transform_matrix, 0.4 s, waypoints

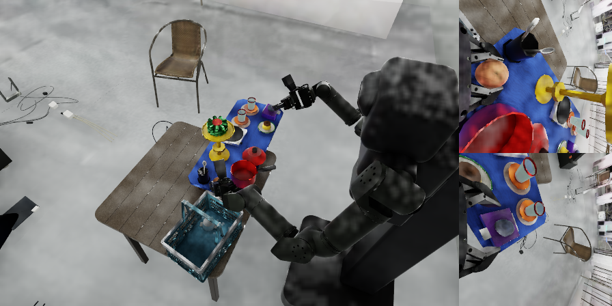R 459 -451 222, 67 -32 -67, -44 -90 0, 76. L 564 103 153, 48 -57 -67, -77 -64 0, 47. Camera 228 750 1192, 26 -60 -75, -92 -39 0
right matrix: 0.603 -0.437 0.667 0.459 -0.294 -0.899 -0.324 -0.451 0.742 -0.001 -0.671 0.222; gripper: 0.076
left matrix: 0.431 -0.766 0.477 0.564 -0.511 -0.643 -0.571 0.103 0.744 0.003 -0.669 0.153; gripper: 0.047

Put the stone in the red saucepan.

right matrix: 0.603 -0.442 0.665 0.482 -0.294 -0.897 -0.330 -0.464 0.742 0.004 -0.670 0.203
left matrix: 0.431 -0.766 0.477 0.554 -0.511 -0.642 -0.571 0.126 0.744 0.002 -0.669 0.198; gripper: 0.002
